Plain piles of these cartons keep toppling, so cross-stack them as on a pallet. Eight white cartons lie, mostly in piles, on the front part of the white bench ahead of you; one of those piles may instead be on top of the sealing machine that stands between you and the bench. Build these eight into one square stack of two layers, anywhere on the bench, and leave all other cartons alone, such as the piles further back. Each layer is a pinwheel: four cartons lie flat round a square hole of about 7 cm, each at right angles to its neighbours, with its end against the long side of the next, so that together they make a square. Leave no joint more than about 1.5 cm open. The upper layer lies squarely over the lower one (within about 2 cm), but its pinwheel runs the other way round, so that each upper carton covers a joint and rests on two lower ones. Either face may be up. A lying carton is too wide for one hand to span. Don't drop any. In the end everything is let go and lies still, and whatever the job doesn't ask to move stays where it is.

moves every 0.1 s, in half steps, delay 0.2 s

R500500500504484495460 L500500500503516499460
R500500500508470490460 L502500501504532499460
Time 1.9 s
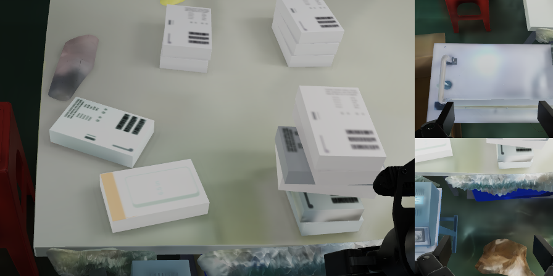C543 R569651354495588548599498513086 L410655333497589545599497513087

R500500500511458487460 L500498500507544498460
R498500499511458487460 L502498501507544498460
R497500501509458486460 L500498500507544498460
R497500501509458486460 L502498501507546498460
R499498502509458486472 L500498500507546498469
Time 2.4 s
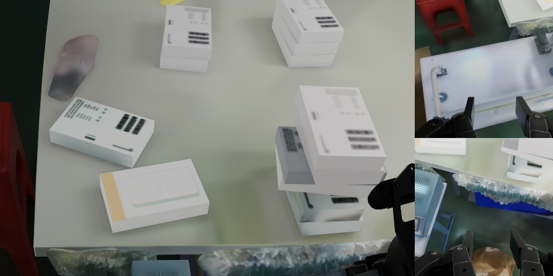C543 R569651354489585551591488539028 L411655333512587547599496484032

R500500500511458487487 L500498500507544498485
R500500500511458487500 L500498500507544498493
R500502500511458487500 L500498500507544498500
R500500500505474491500 L500498500504528499500
R500500500501490496500 L500500500502512501500
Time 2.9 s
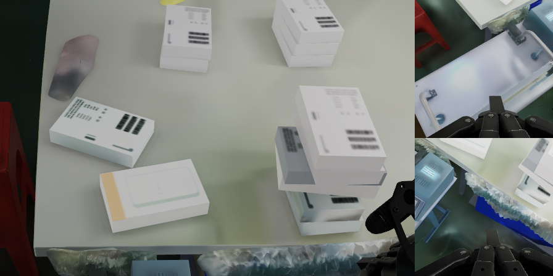C543 R569651354481583553572475565000 L411655333530585544587496450001

L500500500
L500500500
R495498509502498501500
R485496531503492499500
R472496562504486495500
R459498596503478492500
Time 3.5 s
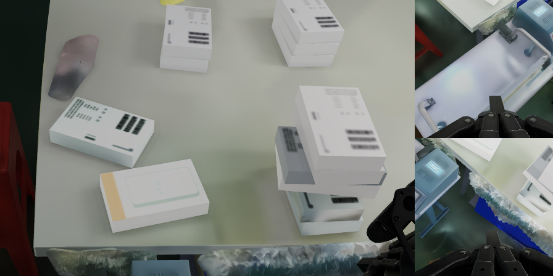C543 R568651356479582553568473569000 L411655333532584544584496446001

R446506625503472491500
R433518651504466489500
R426534671506464487500
R422552685508460488500
R418576694509458486500
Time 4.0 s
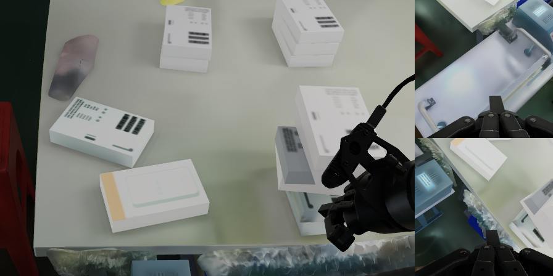C543 R556653384475583550549466580000 L411655333532584544584497446001

R419598692509456486500
R420620688511458487500
R425636675510458489500
R433646659512462489500
R442646637510464491500
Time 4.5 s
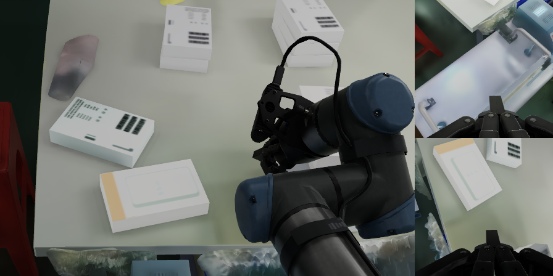C543 R538676427467582547516456588000 L411655333532584544584497446001

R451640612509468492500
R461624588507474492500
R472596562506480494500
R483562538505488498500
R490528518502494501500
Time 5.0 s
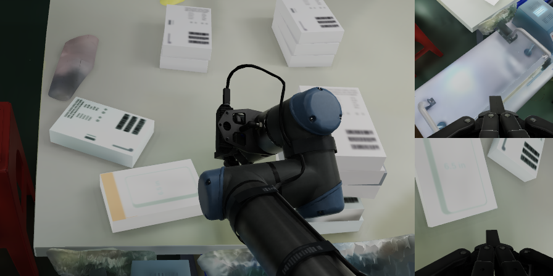C543 R527706452462581544492450586000 L411655333532584544584497446001

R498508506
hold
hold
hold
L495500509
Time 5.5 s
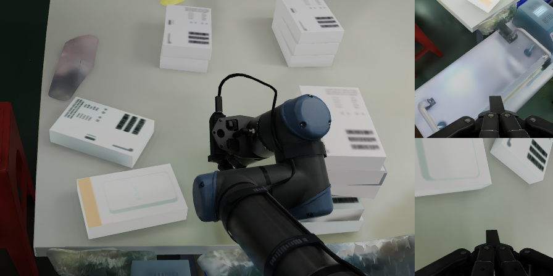C543 R526709454460581543490449586000 L411655333532584544584497446001

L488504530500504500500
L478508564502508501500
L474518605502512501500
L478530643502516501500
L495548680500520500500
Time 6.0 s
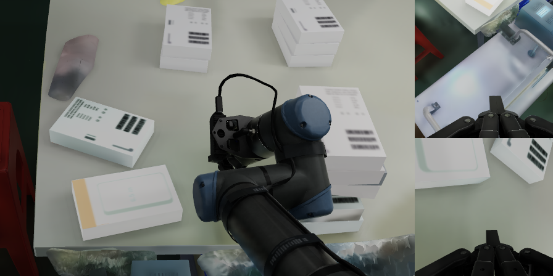C543 R526709454460581543490449586000 L407657346533584543581498441001

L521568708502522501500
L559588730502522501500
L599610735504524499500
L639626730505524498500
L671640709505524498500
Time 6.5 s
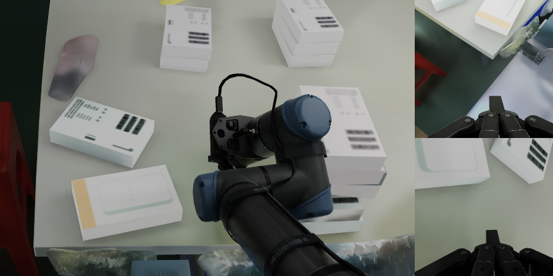C543 R526709454460581543490449586000 L415672389539584538571499429001

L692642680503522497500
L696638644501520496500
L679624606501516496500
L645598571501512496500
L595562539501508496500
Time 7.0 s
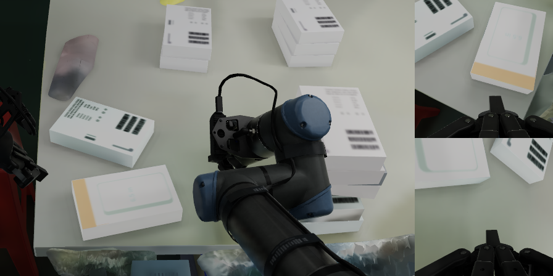C543 R526709454460581543490449586000 L456703428547582533558500418001

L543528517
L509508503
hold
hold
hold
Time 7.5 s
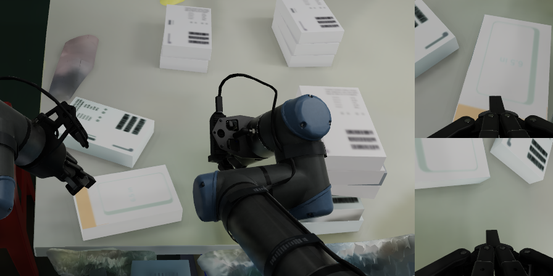C543 R526709454460581543490449586000 L468711433550581532555500416001

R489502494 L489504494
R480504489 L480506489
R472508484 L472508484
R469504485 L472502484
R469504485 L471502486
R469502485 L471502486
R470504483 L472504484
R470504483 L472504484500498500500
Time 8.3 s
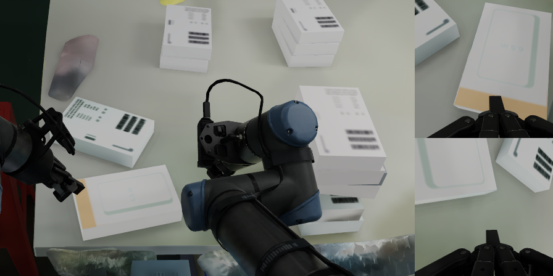C543 R519711451460581543490450586000 L461713430550581532555499416001

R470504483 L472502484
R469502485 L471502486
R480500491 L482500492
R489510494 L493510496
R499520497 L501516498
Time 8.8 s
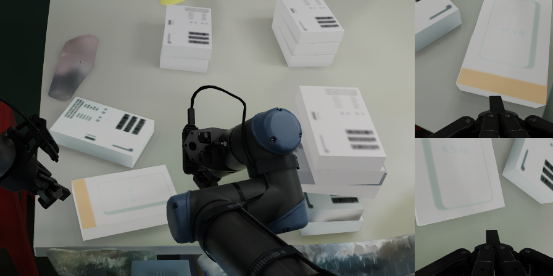C543 R513713447460581543490450586000 L456714427549581532555499417001

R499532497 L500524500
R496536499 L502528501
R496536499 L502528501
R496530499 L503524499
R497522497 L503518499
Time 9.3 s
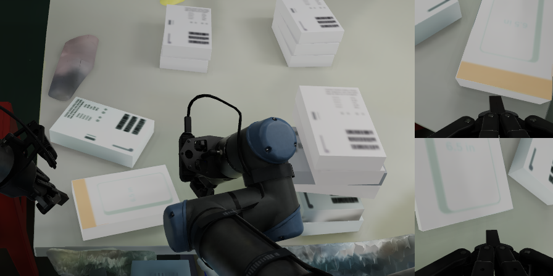C543 R513719447460581543490449586000 L456719427549581532555500417001

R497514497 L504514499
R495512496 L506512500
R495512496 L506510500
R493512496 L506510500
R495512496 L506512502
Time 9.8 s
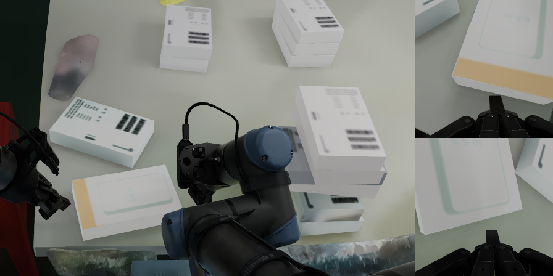C543 R512722447460581543490449586000 L456722427549581532555500417001

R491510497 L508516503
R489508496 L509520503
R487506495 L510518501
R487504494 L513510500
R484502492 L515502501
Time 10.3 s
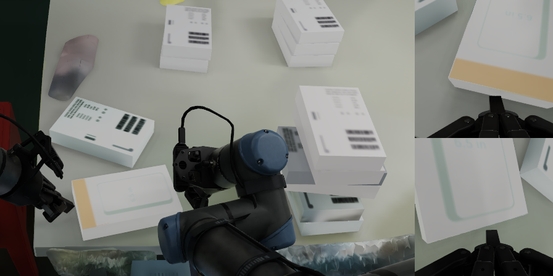C543 R510724447460581543490449586000 L458725428549581532555500417001

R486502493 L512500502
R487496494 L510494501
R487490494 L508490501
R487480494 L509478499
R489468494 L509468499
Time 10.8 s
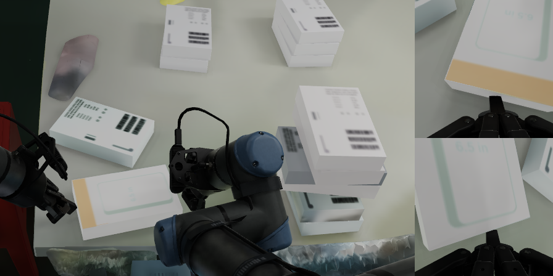C543 R510724446461581544491449586000 L459725428549581532556499417001

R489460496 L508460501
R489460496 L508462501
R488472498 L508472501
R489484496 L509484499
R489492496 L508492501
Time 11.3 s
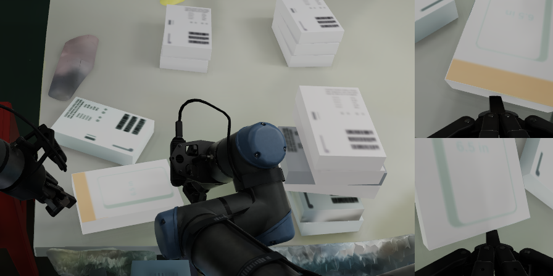C543 R510718446461581543491450586000 L459719428549581532556499417001

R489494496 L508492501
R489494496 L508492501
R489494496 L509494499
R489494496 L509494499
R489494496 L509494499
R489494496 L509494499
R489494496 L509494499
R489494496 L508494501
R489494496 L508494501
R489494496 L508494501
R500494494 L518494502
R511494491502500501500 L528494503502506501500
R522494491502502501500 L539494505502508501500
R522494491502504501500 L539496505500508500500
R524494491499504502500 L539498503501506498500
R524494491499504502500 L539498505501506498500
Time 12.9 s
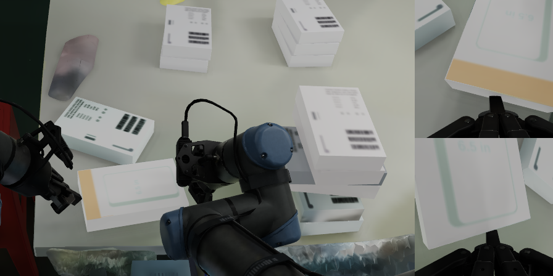C543 R514718445462581545492449586000 L463719429549581531553500415001

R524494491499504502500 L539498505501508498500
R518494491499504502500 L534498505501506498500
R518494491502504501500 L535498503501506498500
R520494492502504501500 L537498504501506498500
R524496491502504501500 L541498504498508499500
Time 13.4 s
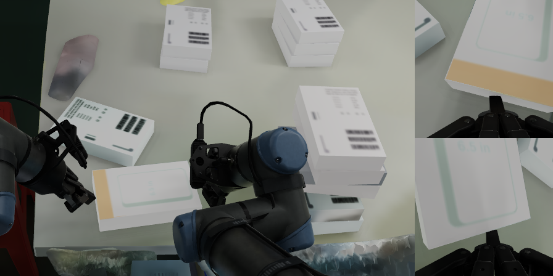C543 R521718444464581546496450586000 L469719430550581530550500413001

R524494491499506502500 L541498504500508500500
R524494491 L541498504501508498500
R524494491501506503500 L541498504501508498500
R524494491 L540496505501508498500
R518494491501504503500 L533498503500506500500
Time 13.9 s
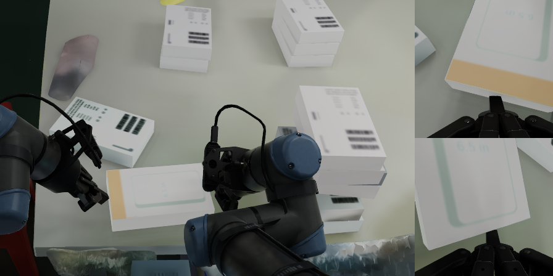C543 R528718443467581548500450586000 L476719431552581527546500411001

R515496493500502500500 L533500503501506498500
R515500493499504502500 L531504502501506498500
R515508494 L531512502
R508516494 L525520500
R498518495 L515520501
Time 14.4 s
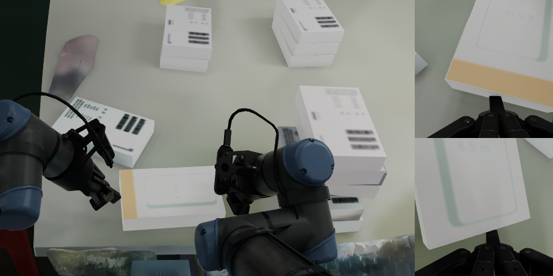C543 R534719442468581549504450586000 L481720432553581525542500409001

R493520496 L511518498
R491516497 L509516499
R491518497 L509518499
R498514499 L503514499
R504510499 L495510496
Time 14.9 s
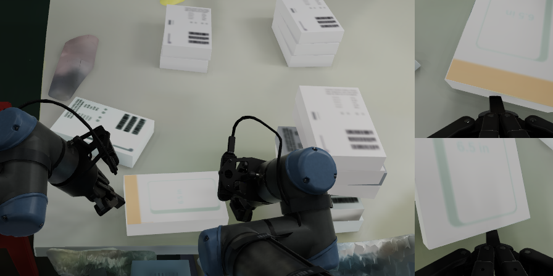C543 R535723442468581549504449586000 L482724432553581525542500409001

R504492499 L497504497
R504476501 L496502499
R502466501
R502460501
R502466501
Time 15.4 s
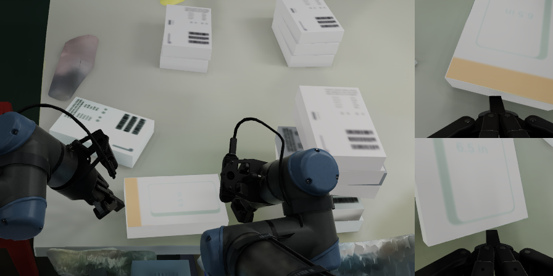C543 R536721442468581548503450586000 L482725432554581525541500409001

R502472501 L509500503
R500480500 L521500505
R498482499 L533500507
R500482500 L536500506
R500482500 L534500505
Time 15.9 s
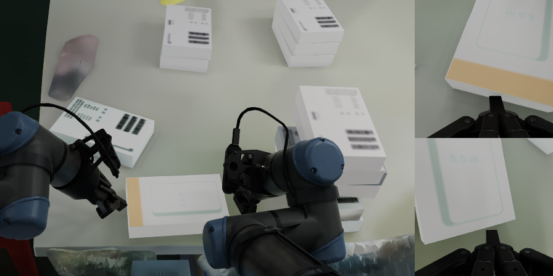C543 R536717442468581548503450586000 L485725432554581525542500409001

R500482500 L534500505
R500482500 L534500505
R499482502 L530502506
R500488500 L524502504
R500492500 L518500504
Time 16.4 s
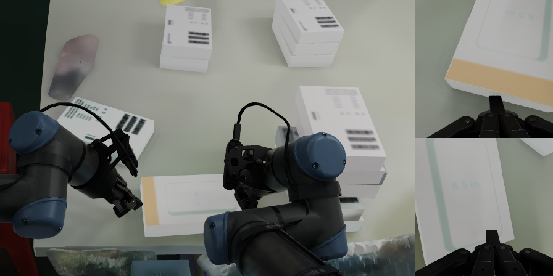C543 R536714442468581548503450586000 L492725434554581525542500409001

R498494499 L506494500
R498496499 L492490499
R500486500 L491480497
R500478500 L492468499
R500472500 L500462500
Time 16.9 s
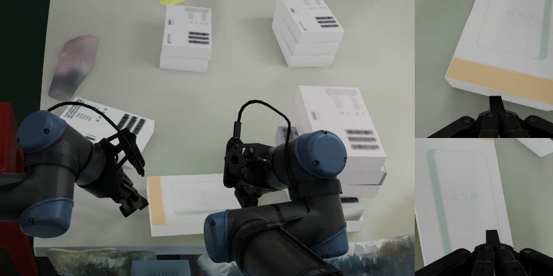C543 R536713442467581549503450586000 L493725434554581524542500409001

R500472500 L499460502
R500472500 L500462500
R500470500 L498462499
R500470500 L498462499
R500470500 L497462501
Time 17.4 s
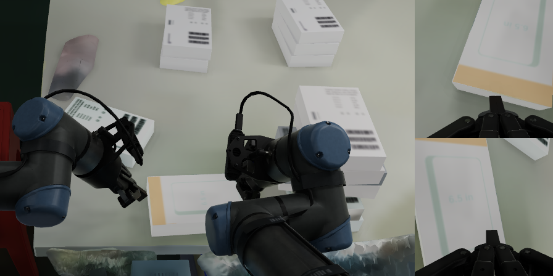C543 R536707442468581549503450586000 L493717434554581524542500409001

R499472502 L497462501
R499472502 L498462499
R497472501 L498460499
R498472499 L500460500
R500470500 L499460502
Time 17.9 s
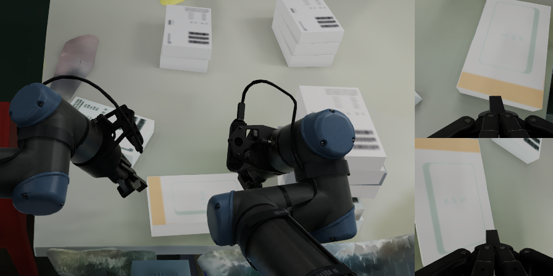C543 R536701442468581549503450586000 L493710434554581524542500409001

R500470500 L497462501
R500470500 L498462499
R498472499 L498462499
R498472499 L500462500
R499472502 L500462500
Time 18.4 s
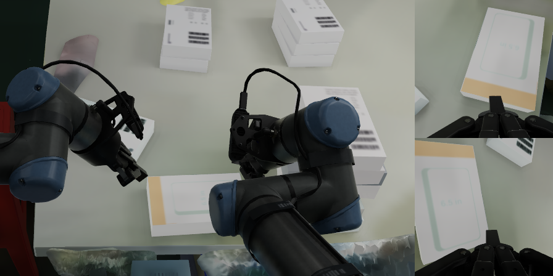C543 R536695442468581549503450586000 L492702434554581524542500409001

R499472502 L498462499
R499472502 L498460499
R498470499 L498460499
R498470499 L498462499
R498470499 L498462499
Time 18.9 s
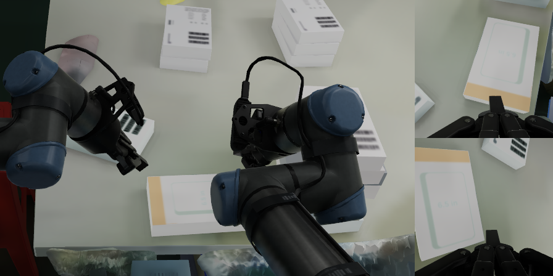C543 R536690442468581549503450586000 L492695434554581524542500409001

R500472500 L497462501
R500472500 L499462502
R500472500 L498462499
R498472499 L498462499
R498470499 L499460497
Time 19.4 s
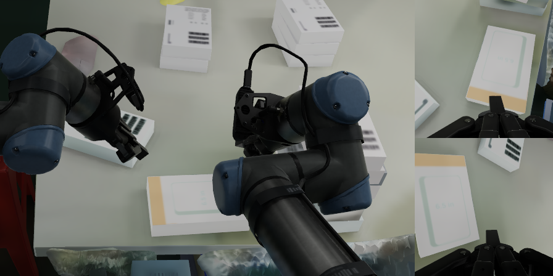C543 R536684442468581549503450586000 L492688434554581524542500409001

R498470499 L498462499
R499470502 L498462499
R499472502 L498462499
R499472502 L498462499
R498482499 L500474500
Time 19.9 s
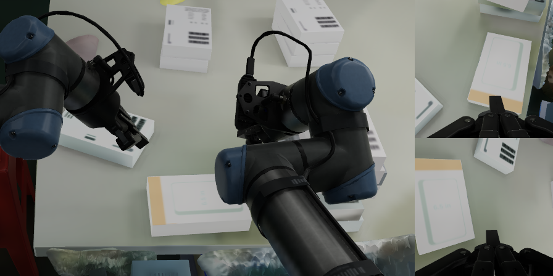C543 R536678442468581549503450586000 L492680434554581524542500409001

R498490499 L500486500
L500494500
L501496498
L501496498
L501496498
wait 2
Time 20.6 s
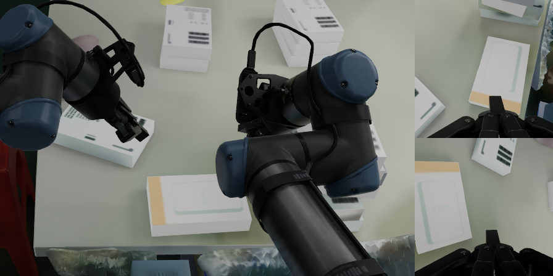C543 R536675442467581549503449586000 L492677434554581525542500409001

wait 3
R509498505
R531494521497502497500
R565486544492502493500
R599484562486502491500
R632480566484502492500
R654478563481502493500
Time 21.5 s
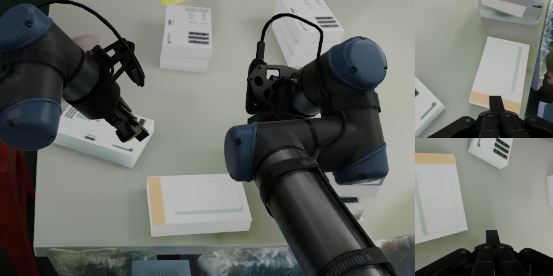C543 R545673448471584546503453588000 L492677434554581525542500409001

R674476554481504493500
R682478537479504495500
R680480518480504497500
R666484502481502500500
R642490492485502501500
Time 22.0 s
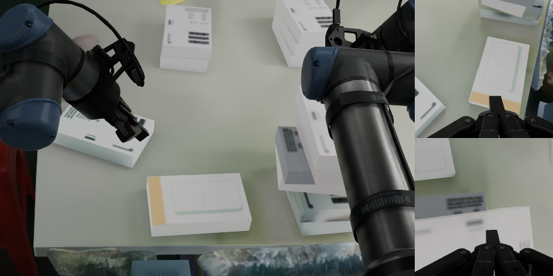C543 R583666458476591533503467594000 L492677434554581525542500409001

R610494487489500502500
R569500490493500502500
R532502494
R509504499
R504504501
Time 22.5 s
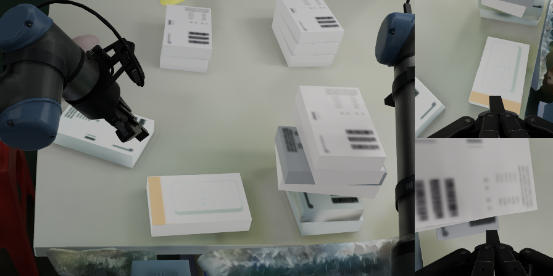C543 R605664456475593526504474597000 L492677434554581525542500409001

R502504501
R502506501
R502506501
R502504501
hold
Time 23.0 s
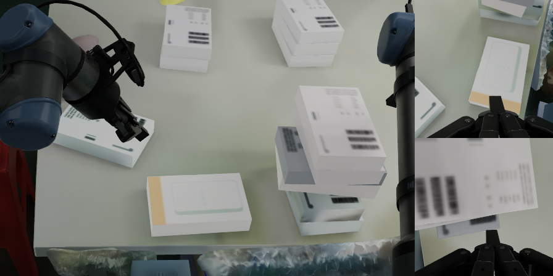C543 R605664456475593526504474597000 L492677434554581525542500409001

L508500507
L533498520501498504500
L570494541503492510500
L611494559506486513500
L644488568511482510500
L671482567514478507500
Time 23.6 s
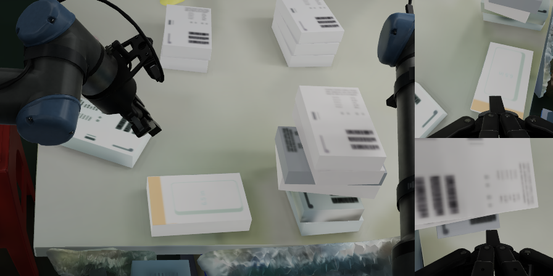C543 R605664456475593526504474597000 L502675439549583528545504411001

L689476559516476503500
L698470547518474498500
L690468532519476494500
L670470516518478491500
L636476504513482492500
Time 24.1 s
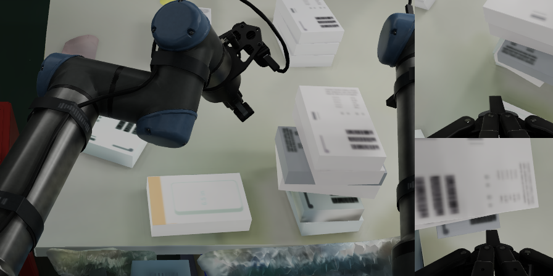C543 R605664456475593526504474597000 L544669451541578547561515422001

L587486500509488492500
L540496501503496497500
L509502503
L501506503
L499506502
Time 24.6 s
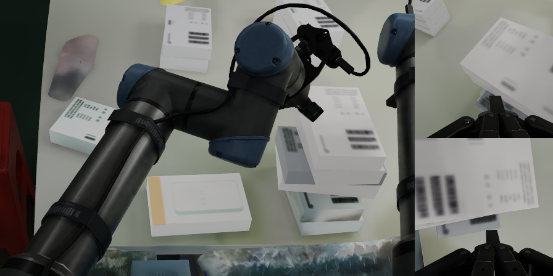C543 R605664456475593526504474597000 L562665452539573555567518428001

L499506502
hold
hold
hold
hold
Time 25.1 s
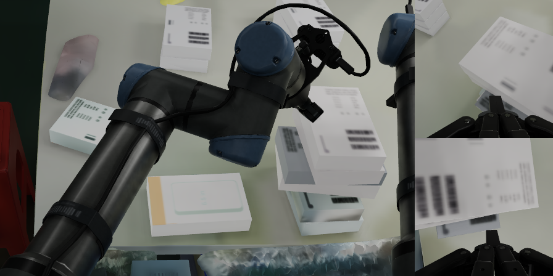C543 R605664456475593526504474597000 L563665452540574555567517428001

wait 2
R499512502 L500508500
R499524502 L502518501
R497532501 L502526501
R497528501 L502524501
R496524501 L502526501500498500500
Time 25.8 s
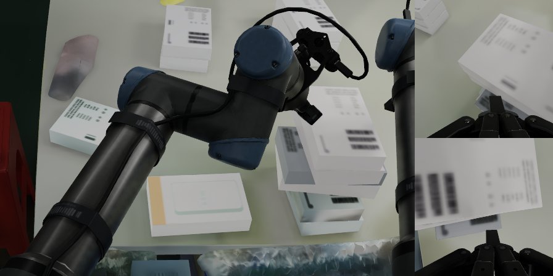C543 R605670457475593525504475597000 L563668452540573555567518428001

R496526501 L502526501
R496518501 L502522501
R496512501 L505518498
R496504501 L505514498
R494504498 L505512498
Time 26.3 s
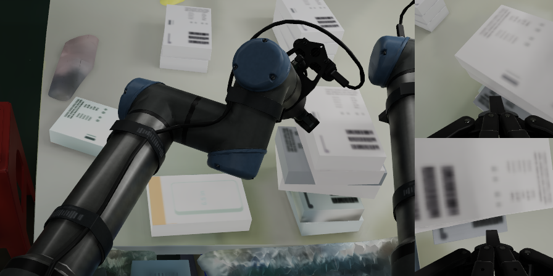C543 R605675457475593525504475597000 L563673453539573556568518429001

R494502500 L505512498
R492502499 L507512498
R492502499 L509512499
R488500498 L511516499
R488498498 L513518500
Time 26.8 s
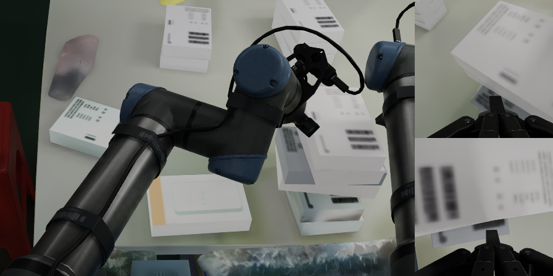C543 R604677457475593525504475597000 L563675453539574555568518429001

R486496497 L513520498
R485494499 L516514495
R483494500 L517506493
R485492499 L515500494
R490488499 L510496495
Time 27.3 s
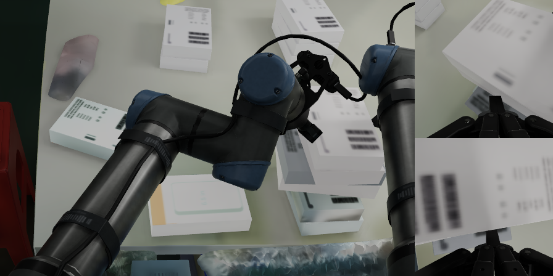C543 R602678457475593525504475597000 L566678453539573556568518429001

R490484499 L510492495
R491474501 L510480495
R491466501 L510472495
R491460501 L509466492
R491466501 L509468492
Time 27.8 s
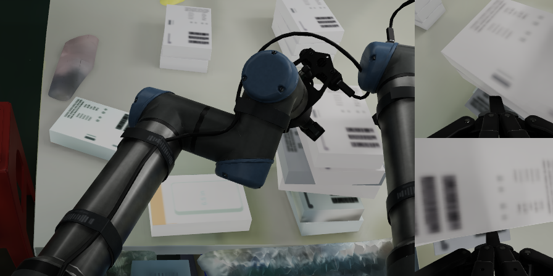C543 R602675456475593526504475597000 L566675453539574556568518429001

R491478501 L509480492
R491490501 L510486495
R491496501 L510498495
R491496501 L510498495
R491496501 L508498494
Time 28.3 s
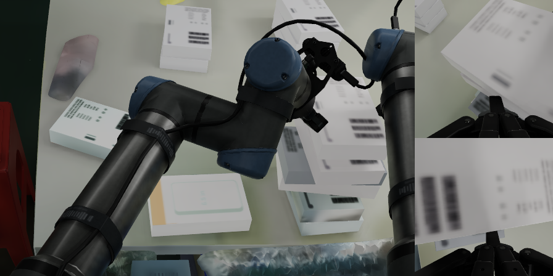C543 R602671457475593526504474597000 L566672453538574556568518429001

R491496501 L508498494
R491498501 L508498494
R491496501 L508498494
R491496501 L508498494
R491496501 L508500494
R492498499 L508498494
R492498499 L508498494
R491498501 L510498495
R491492501 L510498495
R491492501 L508498494
R492494499 L509498492
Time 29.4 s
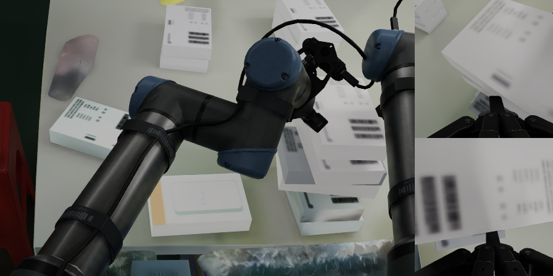C543 R602671457475593526504475597000 L566672453538574556568518429000

R491496501 L509498492
R491496501 L508494494
R491496501 L508494494
R479496505 L498494499
R469496510 L488494504
R461496516500498500500 L480494508
R461496516 L478492507
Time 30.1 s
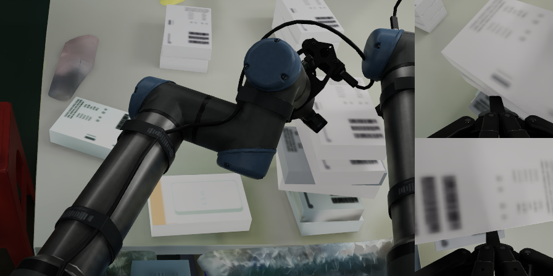C543 R600671457475593526504475597000 L564673454538574555568518429000

R461496516 L479492505501500498500
R459498515499496502500 L479492505
R459496515 L480490508
R464498513 L483490507
R462496512 L483490507503500499500
